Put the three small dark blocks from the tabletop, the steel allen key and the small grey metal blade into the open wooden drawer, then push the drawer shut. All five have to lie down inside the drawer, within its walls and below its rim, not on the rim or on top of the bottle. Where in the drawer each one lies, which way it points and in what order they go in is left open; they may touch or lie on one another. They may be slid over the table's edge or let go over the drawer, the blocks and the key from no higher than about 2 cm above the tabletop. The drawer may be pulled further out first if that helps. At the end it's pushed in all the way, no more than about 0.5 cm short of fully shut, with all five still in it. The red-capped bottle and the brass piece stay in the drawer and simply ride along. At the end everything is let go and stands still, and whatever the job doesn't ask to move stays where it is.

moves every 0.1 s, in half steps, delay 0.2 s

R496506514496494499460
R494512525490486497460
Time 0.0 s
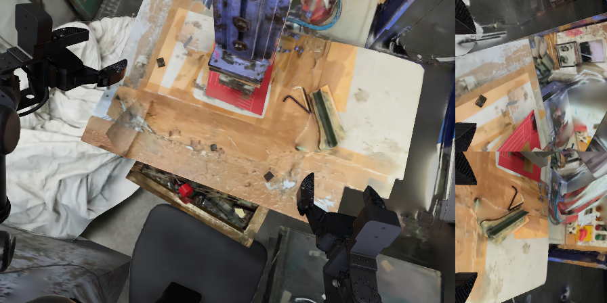C579 R555660270518557580597501477106e535649150 L435663343550560563578500438105e385650234

R493514547487476494460e583502571
R488520559485470493460e603492585
R494522563482470491460
R487522566481468494460
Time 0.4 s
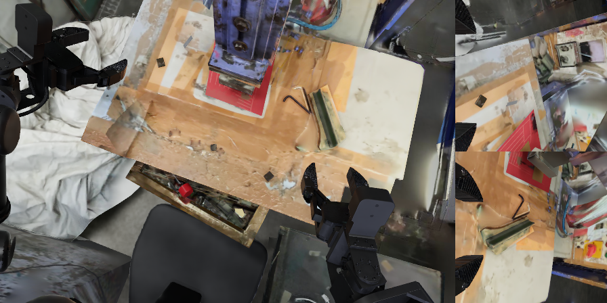C579 R552663276510563577599497490066e545650160 L435663343550560563578500438105e385650234

R487520568481466494465e604452593
R490524565480468492479e603434585
R492524564480468492489
R489526565480466492500
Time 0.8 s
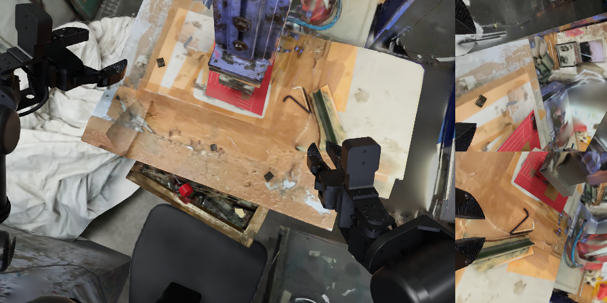C579 R549669288495573568599494514021e564643179 L435663343550560563578500438105e385650234

R492524564482468491500
R492524562482468491500
R492524562482468489500e534410598
R492524564480468490500e516410602
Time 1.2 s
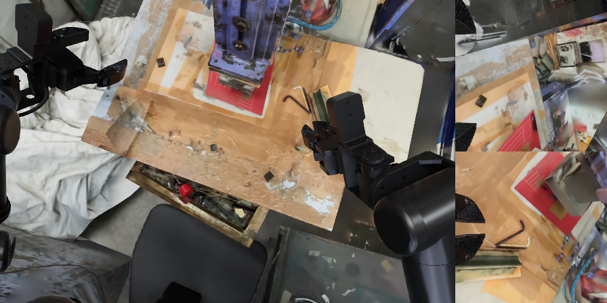C579 R546675301483582554592494538014e577628196 L435663343550560563578500438105e385650234

R499522559482472489500
R497516552487476492500
R493514541489480493500
R500508523494490494500
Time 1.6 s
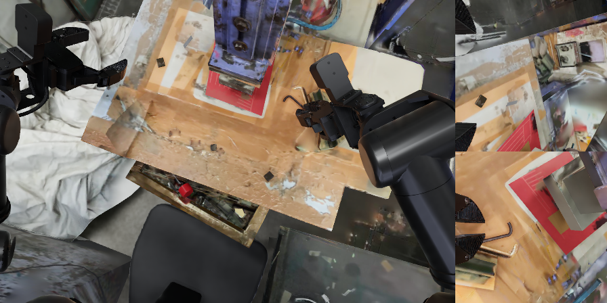C579 R543680312477589538582497558014e580614214 L435663343550560563578500438105e385650234

R498506520495490498500
R499508522495490498500
R499508522494490496500
R494504519495492498500
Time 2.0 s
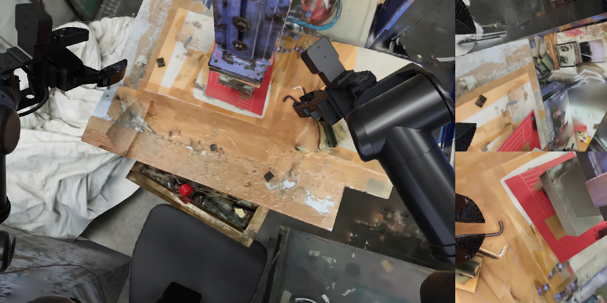C579 R543682317476592531576498565014e577608223 L435663343550560563578500438105e385650234

R498504518497494497500
R499504515497494499500
R498504513497492499500
R499504515497492497500
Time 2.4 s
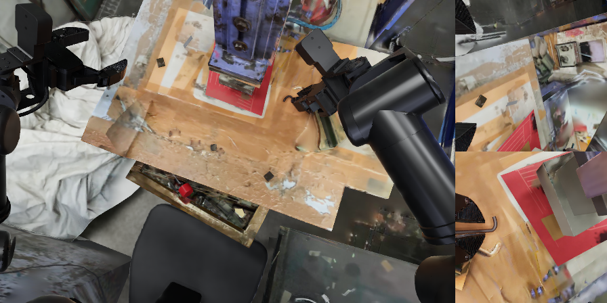C579 R542684320475593526572500569014e574606228 L435663343550560563578500438105e385650234

R498502511
R498498505
hold
hold
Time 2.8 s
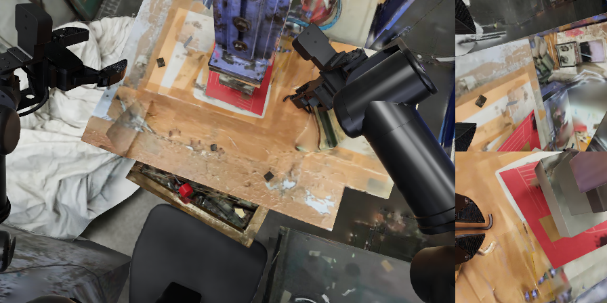C579 R542685322475594523569500572014e572605231 L435663343550560563578500438105e385650234

hold
R499506503
R499514503
R498518501
R497520499
R497518499
R497516499
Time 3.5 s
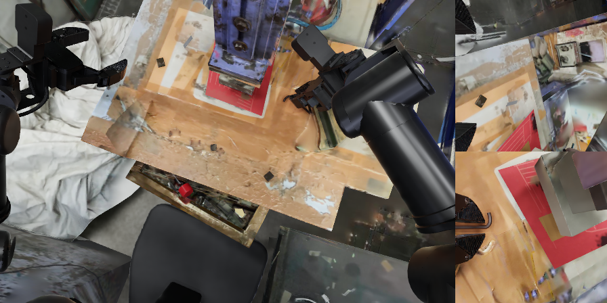C579 R542686322476594524569500572014e571605231 L435663343550560563578500438105e385650234

R497514499
R497512499
R497508499500500500487
R500506500500500500487
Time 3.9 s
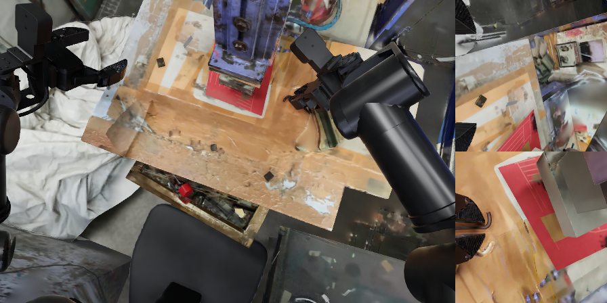C579 R541689322476594524569500572014e571606231 L435663343550560563578500438105e385650234

R500504500500500500492
hold
hold
hold
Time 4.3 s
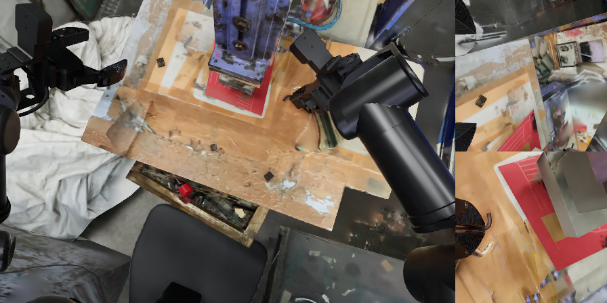C579 R541689323476594524569500572005e571607231 L435663343550560563578500438105e385650234

hold
R493498492
R488494485
R487484468
R492474458
R489478444
R484486436
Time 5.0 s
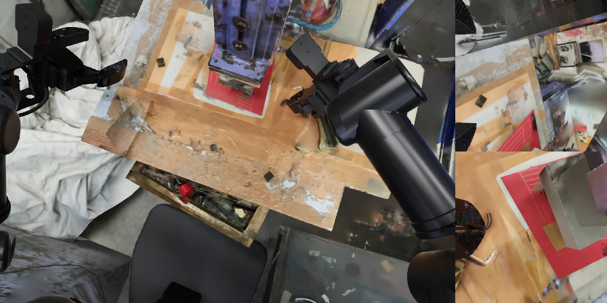C579 R539688318476594523569500572005e573607229 L435663343550560563578500438105e385650234

R480494431
R477494432
R472496431
R470496430
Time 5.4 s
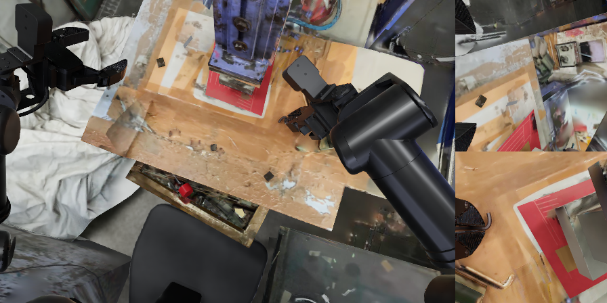C579 R537686305476594524569499572005e579609220 L435663343550560563578500438105e385650234

R481496458
R478496461
R472496448
R459498436e505514473
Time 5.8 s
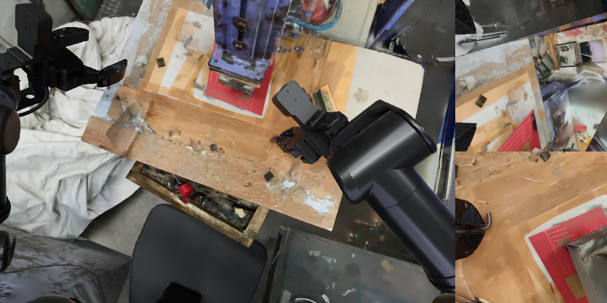C579 R532685294476594524569499572005e581613214 L435663343550560563578500438105e385650234

R456498439e502514480
R456496445
R452496447
R464496468
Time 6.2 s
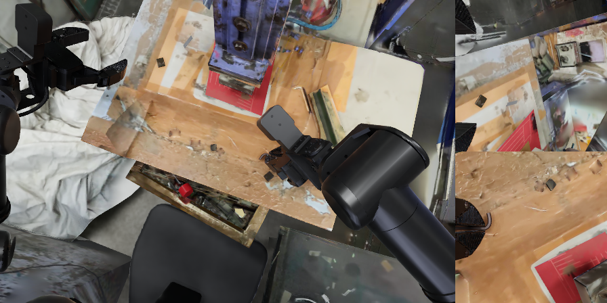C579 R524686282477594524570499572005e581616209 L435663343550560563578500438105e385650234

R463498472
R452496466e494502508
R440498455
R469500477
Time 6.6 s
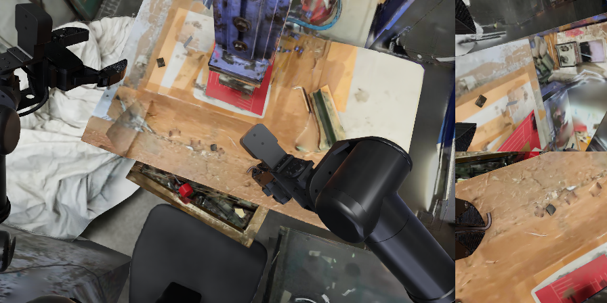C579 R516685274476594524570499572005e578622208 L435663343550560563578500438105e385650234

R463500479
R449498473e498490520
R436502467e502480525
R469502479
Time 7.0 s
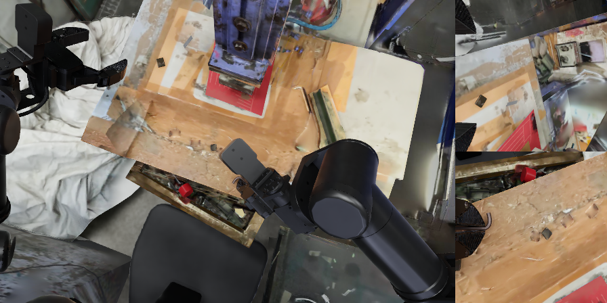C579 R506685269476594524570499572005e576624210 L435663343550560563578500438105e385650234

R474502486
R467504490
R464506487e501484521
R473504490e505476520
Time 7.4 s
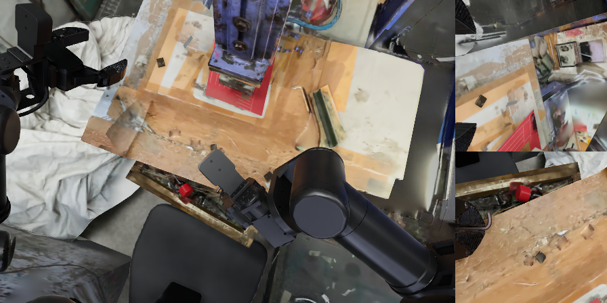C579 R498686264476594524570499572005e575622213 L435663343550560563578500438105e385650234

R485502493
R487502494
R483500493
R485500494e502488512
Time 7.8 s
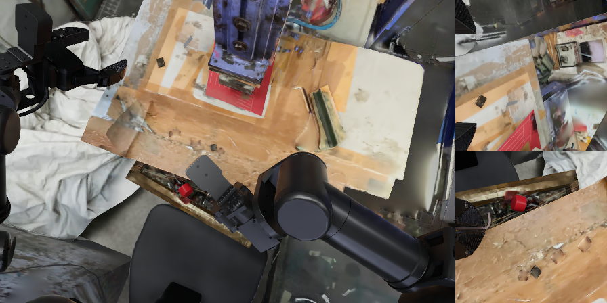C579 R493688262476594524570499572005e575621216 L435663343550560563578500438105e385650234

R485500494e502486512
R488500496
R492500496
R495498498501500502516
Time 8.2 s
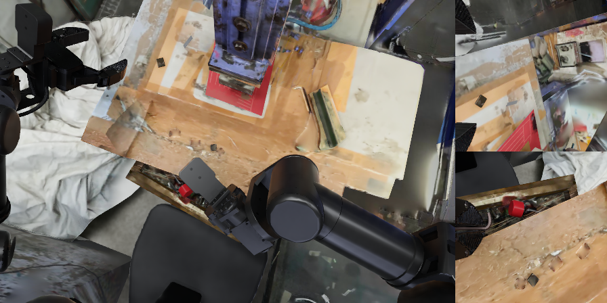C579 R491688261476594524570500572005e574620218 L435663343550560563578500438105e385650234

R498498501501500502516
R500498500500500500513e504488505
R503498501500500500506e504488507
R503498501
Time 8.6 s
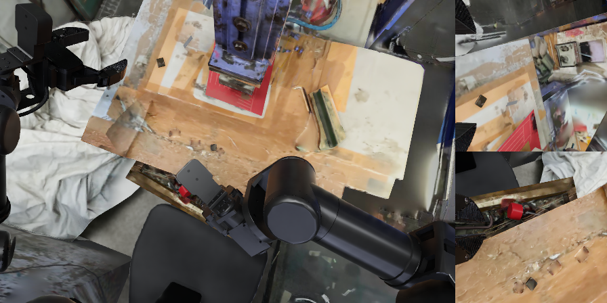C579 R489688261475594524569500572016e574620218 L435663343550560563578500438105e385650234

R503498501
hold
hold
hold
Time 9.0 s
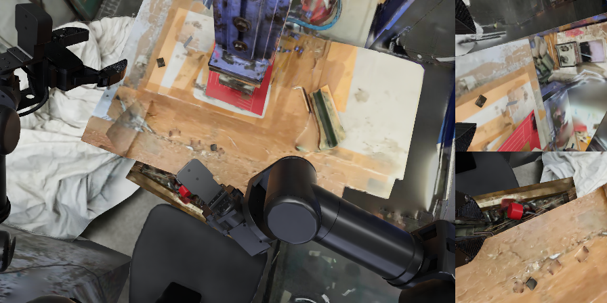C579 R490688261475594524569500572019e574619218 L435663343550560563578500438105e385650234

hold
hold
hold
R516490505497502497515
R531480510491504492515
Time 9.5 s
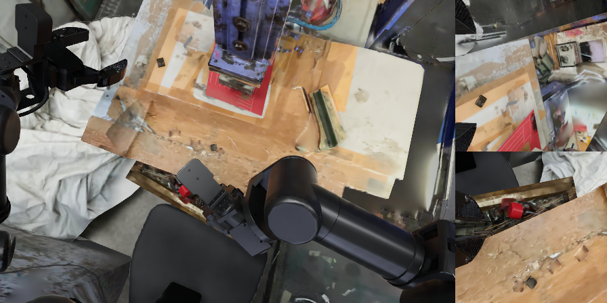C579 R490688261475594524569500572019e575618219 L435663343550560563578500438105e385650234

R555486525490506489512
R568494532489506487505
R564498527489506487500
R567498528487508487500
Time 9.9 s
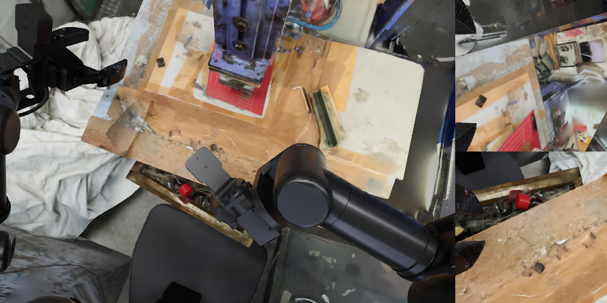C579 R497685263481596518571501570033e576613222 L435663343550560563578500438105e385650234

R567500528487508486500e503450527
R562500527489508487500e501448527
R540498518493504492500
R534500514493502492500
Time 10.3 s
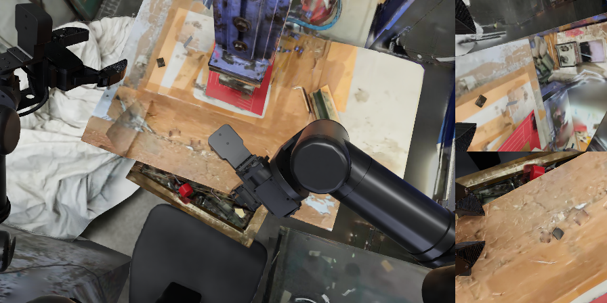C579 R510685268490599510575501566034e576606225 L435663343550560563578500438105e385650234

R532500512493502492500
R530500513494504494500e497466516
R522500509494502496500e499464515
R524498513498502494500
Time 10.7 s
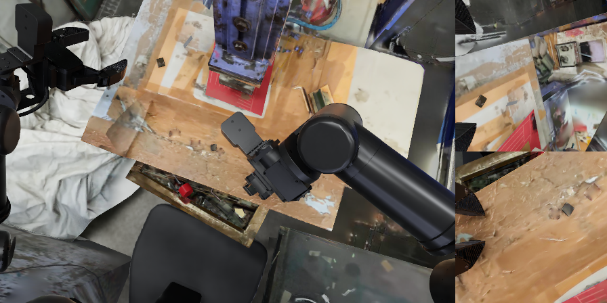C579 R517685270495600504577501564034e576601228 L435663343550560563578500438105e385650234

R518500509497502497500
R515500506497500497500
R513500506497500497500e496472512
R513500506497502497500e496466512
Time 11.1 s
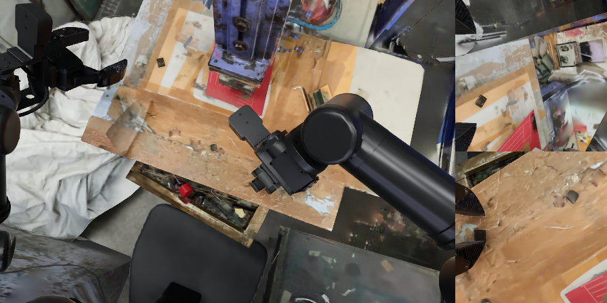C579 R521685272498600502578501563034e576596230 L435663343550560563578500438105e385650234

R518498511500502494500
R510500505
hold
hold
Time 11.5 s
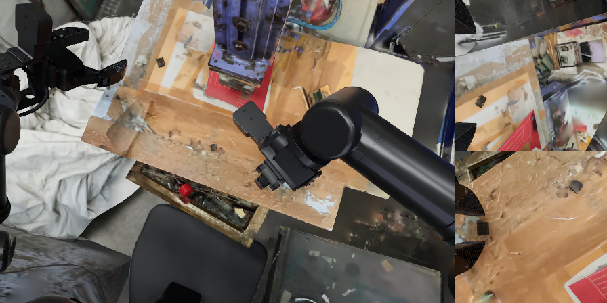C579 R524685273500600500578500562034e575592232 L435663343550560563578500438105e385650234

hold
R498510501
R496516499
R495518498
R497518497e496492506
R497512497e498484505
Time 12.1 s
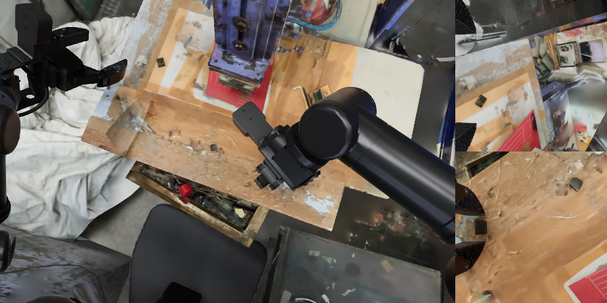C579 R524687273500600501578499562034e575593232 L435663343550560563578500438105e385650234

R502508499
R500510500
R499512498
R497512497
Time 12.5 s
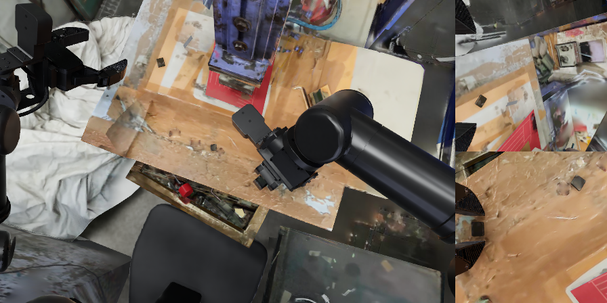C579 R524689273500600500578499562034e574591233 L435663343550560563578500438105e385650234

R497508499498500501466e496486506
R497504499498500501466e496482508
R503504497499498498476
R502504495500498500482
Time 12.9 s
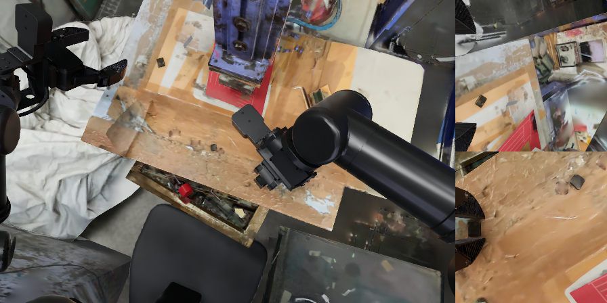C579 R523690273500600500579500562023e574591233 L435663343550560563578500438105e385650234

R501504496500500500482
R501504496498500501482
R501504496
R501504497
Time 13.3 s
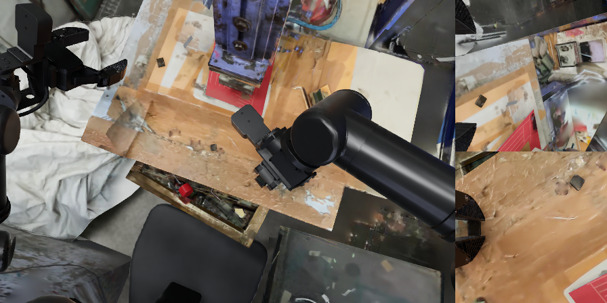C579 R523690274500600501578500562020e574590234 L435663343550560563578500438105e385650234

R501504497
R501504496
R501504496
R501504496
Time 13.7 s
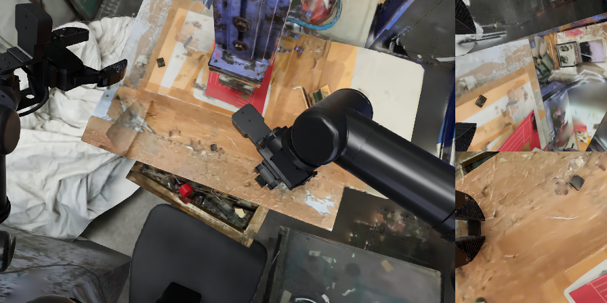C579 R523690274499600500578501562020e574590234 L435663343550560563578500438105e385650234

R501504496
R501504496
R501504497
R495488491
R487474486
R464472474
R448478467
R455488467
R455496467
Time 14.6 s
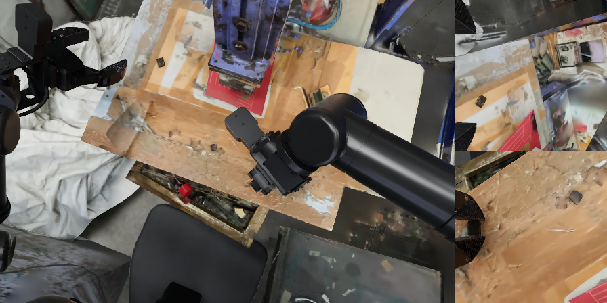C579 R519687269500600499579501562020e574588234 L435663343550560563578500438105e385650234

R450500466
R449502462
R471502476
R476506481
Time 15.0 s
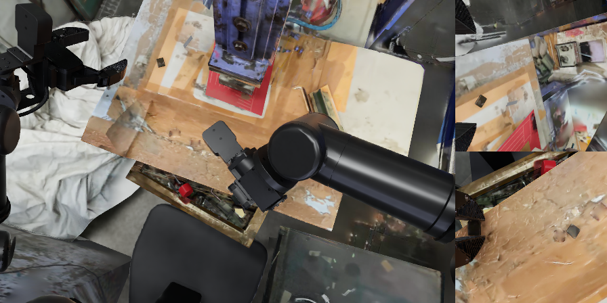C579 R509686263500600500578500562020e572588236 L435663343550560563578500438105e385650234

R475510481
R473512477
R479510482
R483506487
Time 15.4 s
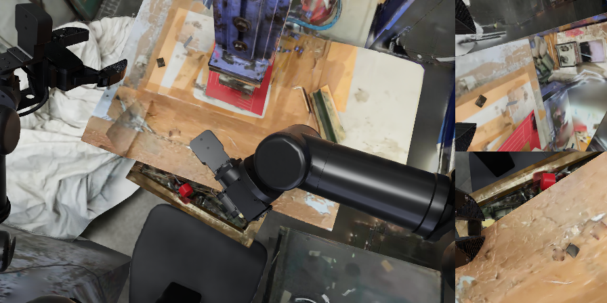C579 R504687259500600500578500562020e570589237 L435663343550560563578500438105e385650234

R483506489
R485506488
R485506488
R485504488
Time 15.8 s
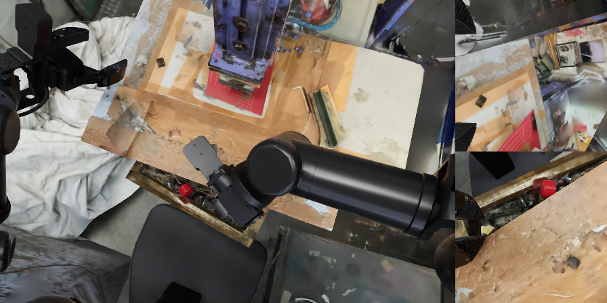C579 R502688257500600500578500562020e569591238 L435663343550560563578500438105e385650234

R488504489
R494502494500500500516
R497502497500500500516
R495500498500500500513
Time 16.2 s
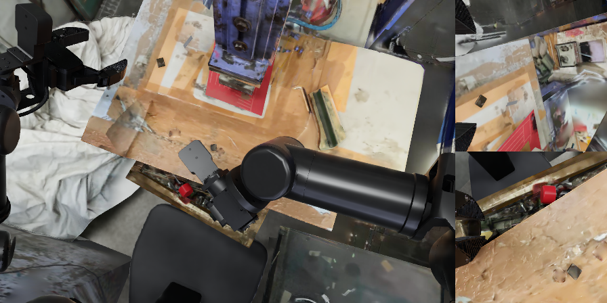C579 R500689256500600500578500562020e568592238 L435663343550560563578500438105e385650234

R495500498500500500506
R497500497
hold
hold
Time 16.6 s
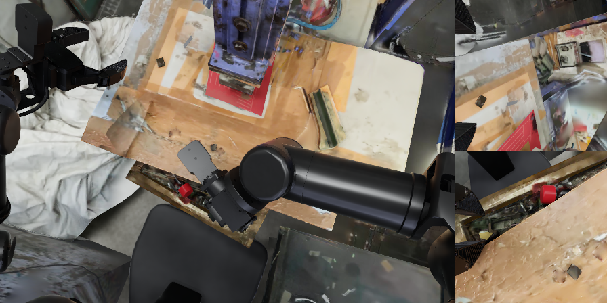C579 R500689256500600500578500562034e568592239 L435663343550560563578500438105e385650234

hold
hold
R495486516500504500495
R492474532500508500495
R487476561502516499500
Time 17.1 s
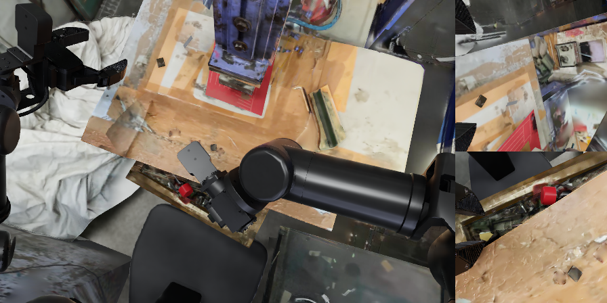C579 R499689255500600499579500562034e568592239 L435663343550560563578500438105e385650234

R485486575502520499500
R485494575502520499500
R485496575502520499500
R484496575502522499500e469512519
